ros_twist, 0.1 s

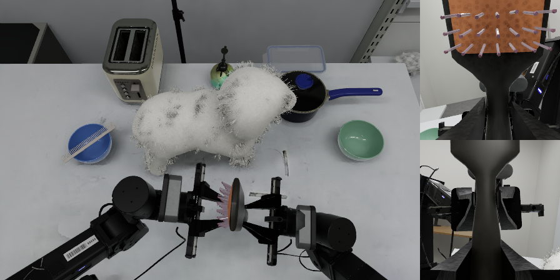R 158 -55 288, 5 93 35, 98 -11 14, 23. L 151 -48 333, -12 -99 10, -98 10 -18, 23. Camera 19 -19 895, 45 3 -89, 1 -100 -3

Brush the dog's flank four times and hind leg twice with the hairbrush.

right_twist: {linear: {x: 0.000, y: 0.000, z: 0.000}, angular: {x: 0.00, y: -0.04, z: 0.00}}
right_gripper: {position: 0.000}
left_twist: {linear: {x: -0.003, y: -0.001, z: 0.001}, angular: {x: 0.00, y: 0.00, z: 0.00}}
left_gripper: {position: 0.056}
